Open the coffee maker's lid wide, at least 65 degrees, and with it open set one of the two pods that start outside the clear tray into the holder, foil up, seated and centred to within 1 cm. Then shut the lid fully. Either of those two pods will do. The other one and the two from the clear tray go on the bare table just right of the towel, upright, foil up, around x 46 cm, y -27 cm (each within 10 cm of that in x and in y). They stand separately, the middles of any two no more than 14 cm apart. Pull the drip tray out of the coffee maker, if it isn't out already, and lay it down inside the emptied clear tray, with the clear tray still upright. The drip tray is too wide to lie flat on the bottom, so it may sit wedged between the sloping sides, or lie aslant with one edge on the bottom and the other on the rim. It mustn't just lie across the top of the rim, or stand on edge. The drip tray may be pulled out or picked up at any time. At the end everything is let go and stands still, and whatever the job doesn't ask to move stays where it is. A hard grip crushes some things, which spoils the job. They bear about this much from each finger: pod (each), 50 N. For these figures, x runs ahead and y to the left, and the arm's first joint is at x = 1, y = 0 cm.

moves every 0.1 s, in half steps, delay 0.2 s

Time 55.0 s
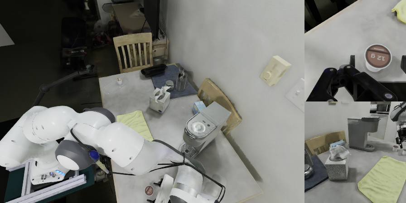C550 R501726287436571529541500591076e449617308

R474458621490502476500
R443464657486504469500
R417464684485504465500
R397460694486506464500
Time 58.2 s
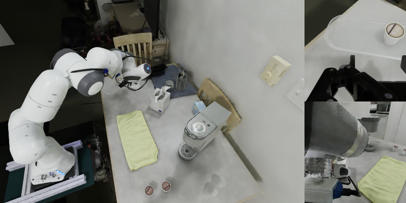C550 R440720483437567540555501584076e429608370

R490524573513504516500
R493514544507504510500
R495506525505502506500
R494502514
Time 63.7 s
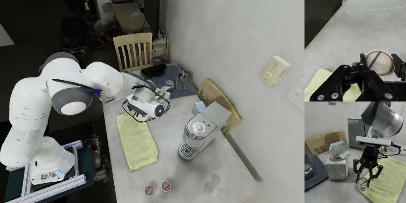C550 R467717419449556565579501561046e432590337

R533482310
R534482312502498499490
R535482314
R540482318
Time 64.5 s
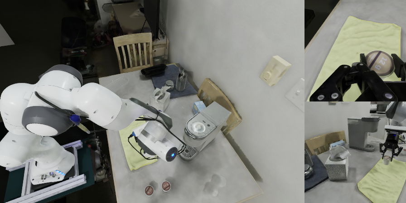C550 R484716364454558568583501556046e432589318

R552500321505492502490
R554500320505492502490
R554502324504490503490
R552500330504490503490
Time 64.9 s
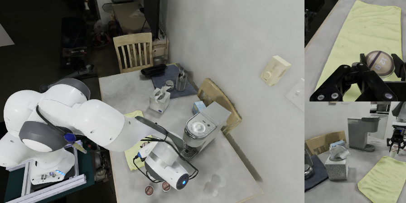C550 R492716338455558568583500555046e436596309

R541522365504490503490
R529544398504490503490
R515566441504490503490
R502578470504490503490
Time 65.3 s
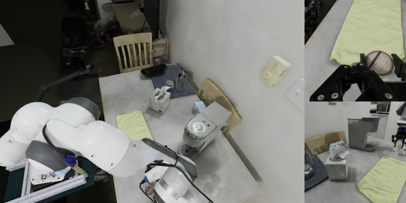C550 R500718316455558569584500555046e441606301

R495566485504490503490
R494550488501490502490
R495528487500490500490
R498510487499490498490
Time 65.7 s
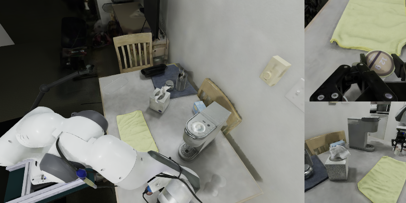C550 R500730314454555569583500555046e445615298

R498502487499492498490
R496498488499492498490
R494500488499492498490
R492502488499492498490
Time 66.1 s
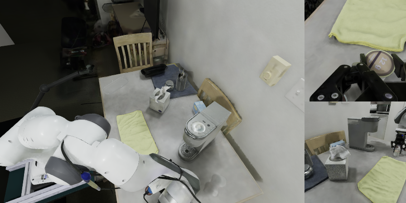C550 R501732314454555569583500556046e446618298

R492502488499492498518
R492504488499492498518
R492502488499492498518
R492500488499492498512
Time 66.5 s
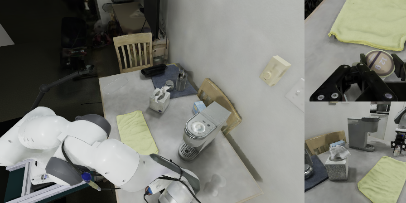C550 R501733314453555569583500556052e446619298

R492500488499492498500
R494498488499492498500
R495498489499494498500
R495496494
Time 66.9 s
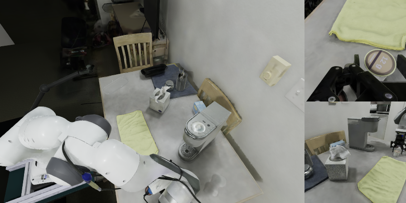C550 R501734313453556568582500557064e446619298

R494496496
R495496498
R496496500
R496496500
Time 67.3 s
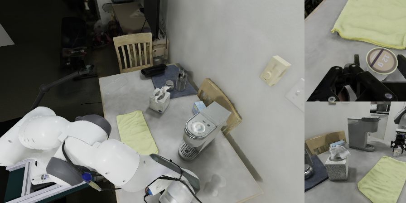C550 R501734312452556567581499558064e446619298

R496496500
R498496501
hold
hold
hold
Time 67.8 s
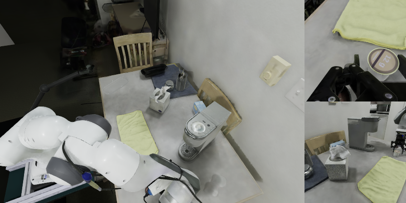C550 R500734312452556567581500559064e447619298

R514482484
R527466468
R549444446
R566430431
R584440453498502501460
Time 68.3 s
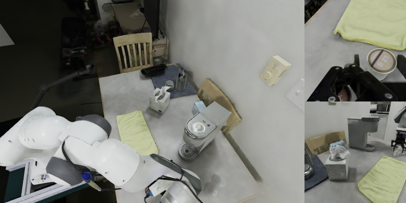C550 R502729309451556567580499559064e447620297

R594460481497504504460
R588488509491502496460
R582510528486502489460
R568520533475502477460
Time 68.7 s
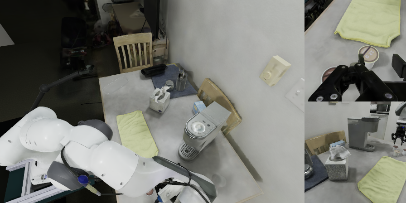C550 R513718304452558566580499560041e447623296

R565524530466502464469
R558518526458502452480
R544508525454500445490
R531500525454496440500
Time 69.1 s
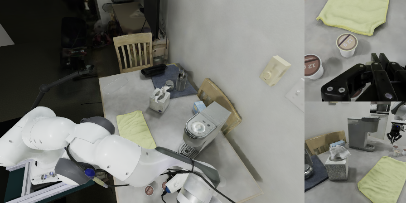C550 R526723309462573557580494560000e448620302

R517498525455494438500
R510500524457492437500
R505504522458490436500
R506504520462488434500
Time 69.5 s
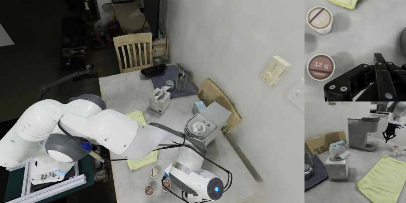C550 R537723313488592538574483565000e443605312

R508504521464488433500
R512502523467486431500
R515502526469484430500
R523502527476474431500
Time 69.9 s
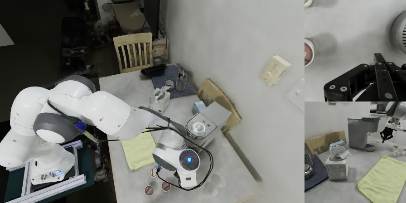C550 R543725317518596520561473575000e438595318

R528504528480466434500
R539506523491452442500
R550512515500442451500
R560514508507440461500
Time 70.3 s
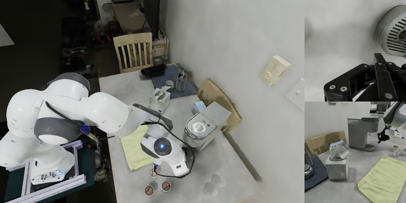C550 R548725326546587517534465587000e437597312

R569512507511440465500
R565510509511452472500
R557506518511462478500
R542500517509478487500
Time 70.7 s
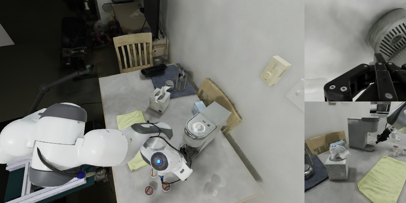C550 R553728327550579535499460592000e438606292

R531494516506490490500
R522488509505496493500
R514486506504498494500
R512488501
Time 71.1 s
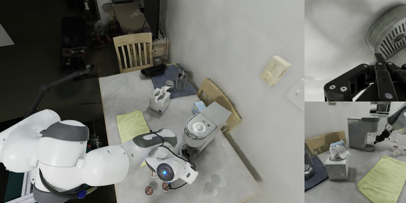C550 R557729329550576542489458590000e438613285

R511488499
R507492496
R505496497
hold
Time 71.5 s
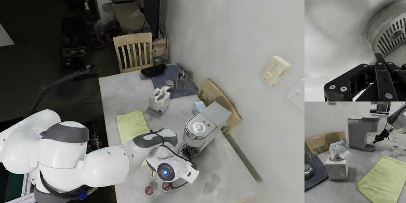C550 R558728329551575543487458590000e438614285

hold
hold
hold
hold
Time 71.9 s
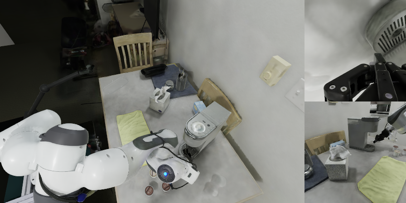C550 R558728329551574543487457589000e438615284

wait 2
R521510492
R543522487
R557544498
R562564511
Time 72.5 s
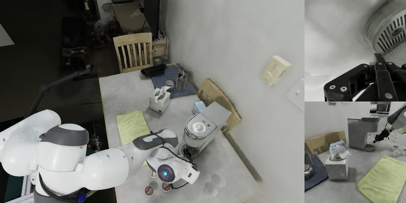C550 R560728329552574543487457589000e439617284

R544564534
R522558547
R492536558
R470518560
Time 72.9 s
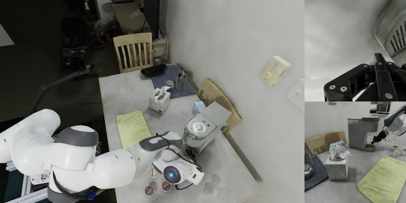C550 R566735332551574544486457589000e443623287

R444506571
R422500585
R406498593
R395496594
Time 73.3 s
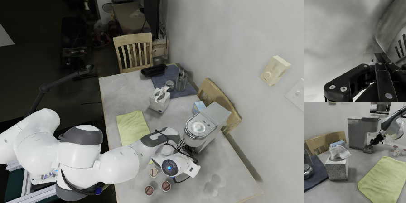C550 R562738342552573544485457589000e445625290

R392494591498504505500
R390492588498504505500
R391490581498506505500
R393490577498506505500
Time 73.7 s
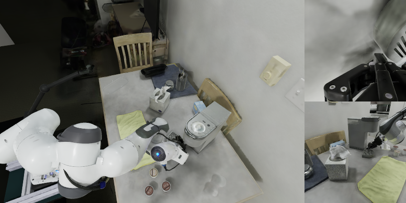C550 R549739359552573545484456589000e445624291

R417490553496506506500
R439488529496506505500
R456470493496506505500
R462450470496506505500
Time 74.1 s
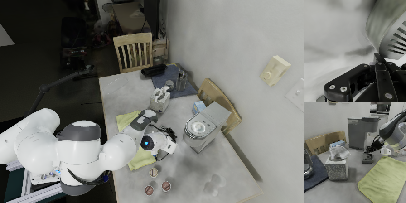C550 R538738370552572546484456588000e445622292

R450430460496506505540
R434414459496506506540
R423432503496506506540
R415456545495504507540
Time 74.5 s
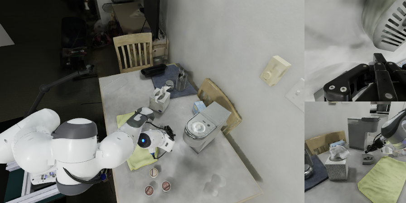C550 R536731369553572546484456588012e443618292

R418482587493500508540
R426498610491496509540
R445504591488486511540
R461502560484476513537
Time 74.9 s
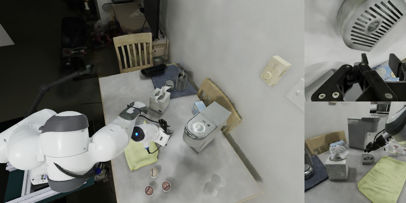C550 R526726380550572548482455587051e441611295

R479500520480462513527
R493498495476452515518
R498494483472444512508
R498492483471438510500
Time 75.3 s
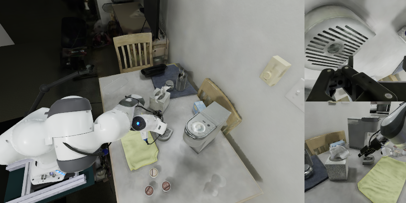C550 R520727391537577552468458585089e442606305

R495490489470434507500
R493492495469434505500
R492494497470432502500
R493494499469432500500
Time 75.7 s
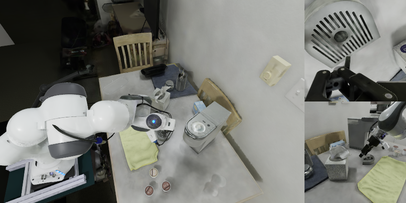C550 R520727391516584551443466575089e440599311

R495494498470432498500
R496496497470432495500
R496496497471432492500
R496496497473430491500
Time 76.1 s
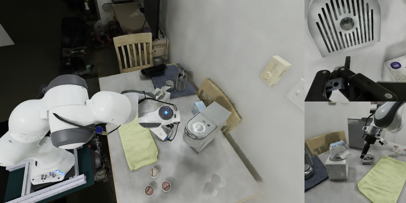C550 R519727392501591542419476554089e439598318

R497496499474430489500
R500496500476430488500
R500496500477430485500
R501498502478430484500
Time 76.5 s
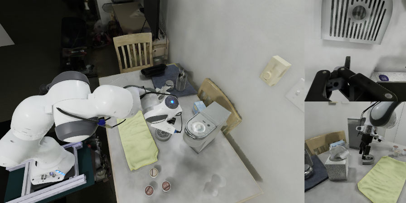C550 R518727393493595529404486523089e440598323

R501500502482432482500
R500500500485436483500
R501500497486448487500
R502500495490462489500
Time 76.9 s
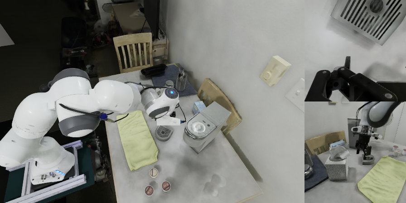C550 R517727395494598519401496489089e440598326

R502498495493476495500
R504496494494488496500
R503496492495494498500
R502496495
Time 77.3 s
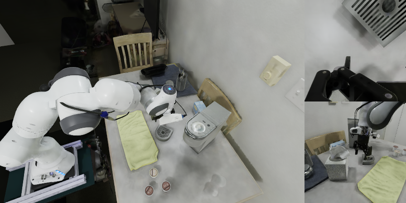C550 R517728395496599515404500474089e440598327

R502496495
R502496495
R500496496
R500494496
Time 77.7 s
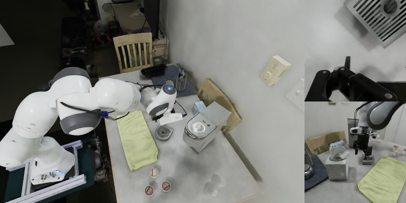C550 R517728394496599515404500472089e440598327

R498494496
R498494496
R496496497
R497498499
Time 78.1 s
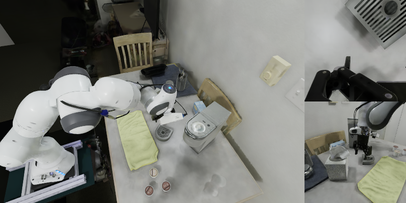C550 R518727394496599513404500472089e440598328

R496500500
R496500500
R496502500
R487502493501490502500
R480502483501480502500
R468500469501464502500
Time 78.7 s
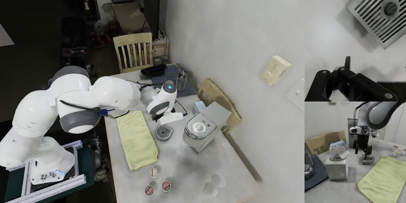C550 R518727394496599513404500471089e440598328

R461498455503452501500
R459498456503452501500
R460502462502456499500
R466524486502468499500
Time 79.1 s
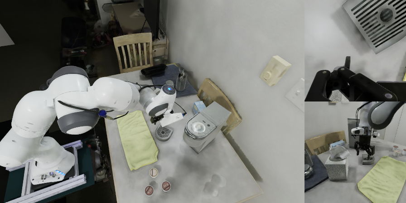C550 R514728389492599512412499453089e439597326

R471546510502478499500
R479560520504488498500
R492572524505492497500
R508568512506496495500
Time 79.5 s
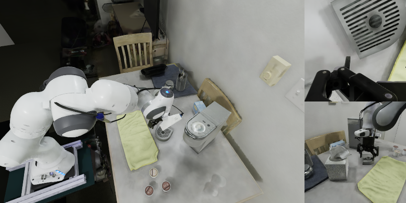C550 R508732386490599509418497442089e439597324

R520562499506498495500
R531542486506500495500
R539526480506500495500
R544512480506500495500
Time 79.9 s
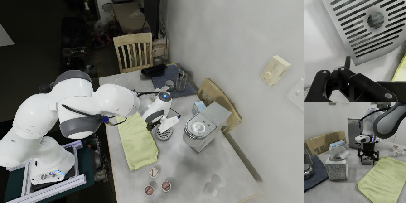C550 R507740385489599509419496441089e441600325

R545506482506500495500
R535506489506500495500
R528508497505498497500
R520510503505498497500
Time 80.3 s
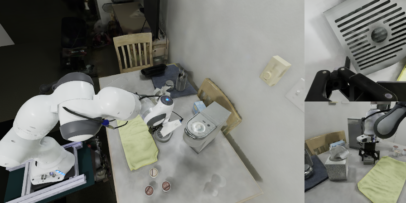C550 R511740381491599509419498442089e442601323

R519510506505498497500
R516510505506498499500
R518510504
R517510503506498499460
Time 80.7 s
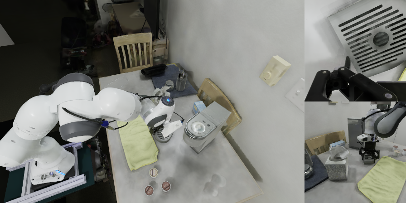C550 R512739380491599509419498442089e442601323

R517512503506500499460
R516512505506500499460
R514512506504500500460
R513512509504498500460
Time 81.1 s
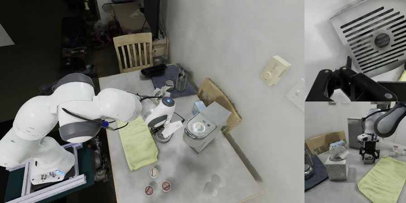C550 R512739379491599509419498442085e442601322

R513512509504498500460
R513512509
R511512508
R508512507
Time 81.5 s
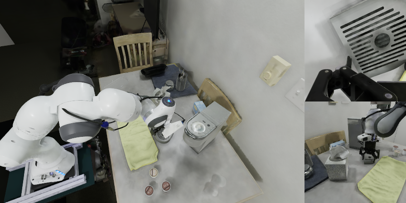C550 R513739379491599509419499442085e442601322

R505512504
R501512502
R499512503
R498512501
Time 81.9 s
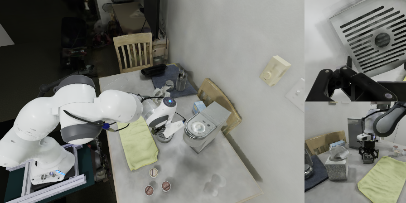C550 R514739380492599510419499441084e443602322

R498512501
R498512501
R498512501
R498512501
R498512501
R498512501
R498514501502500499514
R498516501502500499505
R499520498502500499505
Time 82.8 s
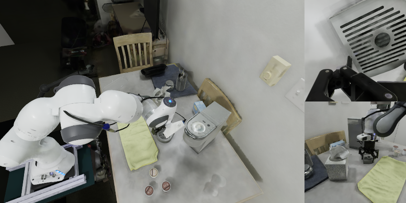C550 R514739380492599511419499441084e443603321

R503520496
R509510495
R512500494
R513494495
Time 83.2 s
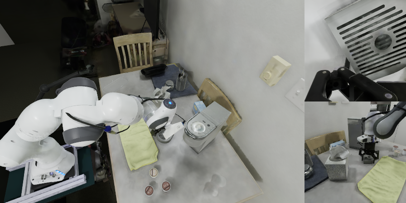C550 R513743379490599511419498441089e444604321

R512492496
R510492497500500496460
R508494498501500497460
R505494497501500497460
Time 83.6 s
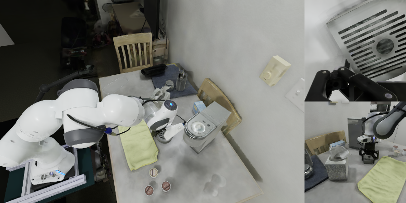C550 R514743379490599511419499441088e445605320

R505494497
R504494498
R504494498
R503494501
R503494501
R503494501
R501496502
R500496500
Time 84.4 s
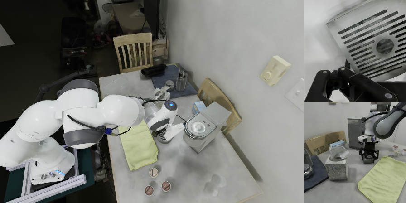C550 R515743378491599512419499441088e445605320

R498496501
R497496499
R497496499
R497496499
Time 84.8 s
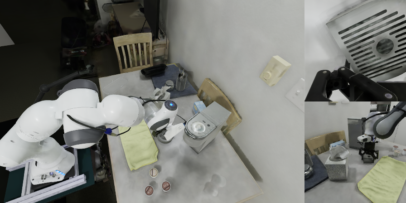C550 R516743379491599512419500441088e444604320

R494470501
R493444504
R488412515503512496490
R480388526509522495490
R472386537516540492490
R466396544520556487490
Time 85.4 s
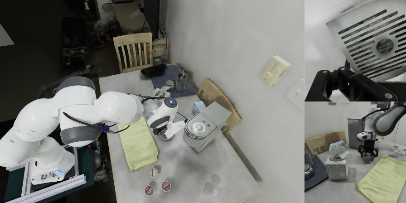C550 R517734381495599514418503443088e441600320

R462406549524568481490
R459412552525576478490
R459412552523580475490
R459410552522582473490
